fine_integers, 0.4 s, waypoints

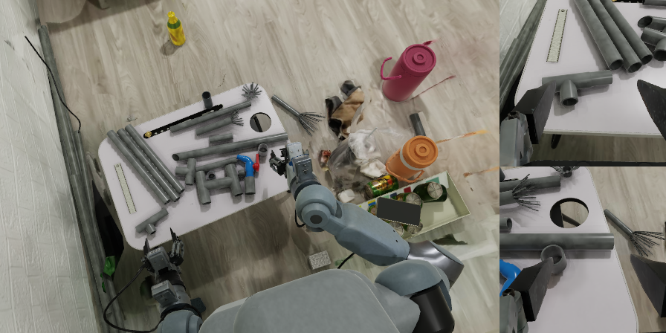R 444 -170 344, 73 -6 -68, -7 -100 1, 70. L 311 249 339, 86 9 -50, 12 -99 3, 71. Camera 125 40 1393, 27 -9 -96, -31 -95 0
44433,-17026,34447,28466,-853,12348,7016,31123,24934,33924,-26898,-1830,-15508,7125

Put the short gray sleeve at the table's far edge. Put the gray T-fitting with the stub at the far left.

46047,-12942,33228,28541,-2378,11331,5039,31943,26583,31896,-27285,-3412,-13154,5336
